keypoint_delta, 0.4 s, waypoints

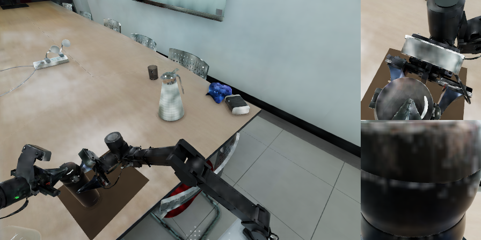R -364 564 273, -71 4 -70, -70 2 71, 66. L -361 466 264, 32 56 77, 92 -1 -39, 0. Camera 696, 0 69 73, 100 0 0

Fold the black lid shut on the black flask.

R500501502471501529527499471 L498469496496508496496508495
